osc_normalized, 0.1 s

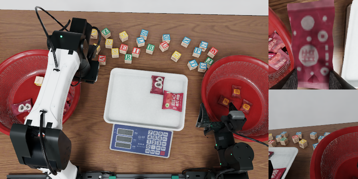R 240 -237 186, 100 6 -7, 5 -100 -9, 100. L 335 205 191, 6 -1 -100, -13 -99 0, 36. Camera 27 70 913, 35 -4 -94, -1 -100 4

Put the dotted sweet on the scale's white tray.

[0.000, 0.000, 0.000, 0.000, 0.000, 0.000, -1.00, -0.005, -0.168, -0.023, 0.024, -0.092, -0.005, 0.34]
